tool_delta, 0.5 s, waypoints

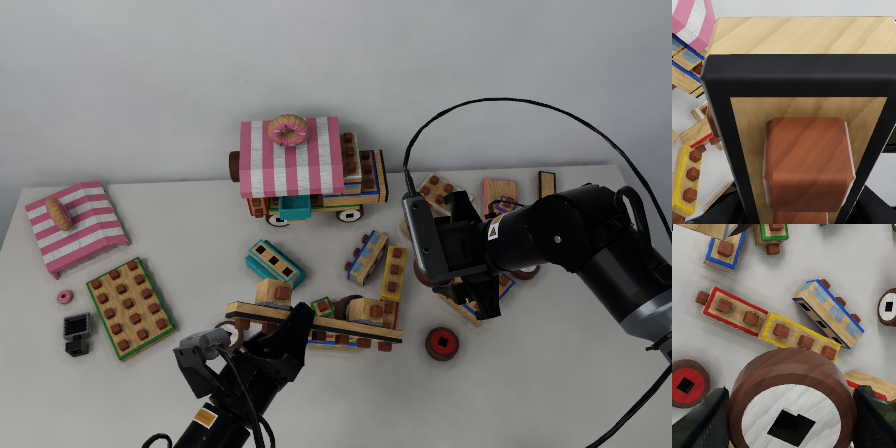R 127 561 297, -35 89 28, -22 -37 90, 51. L -47 553 226, 50 5 87, 51 -82 -25, 31. Camera 800, 0 84 54, 100 0 0

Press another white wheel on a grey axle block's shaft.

R562489468493516487459 L500500500500500500469
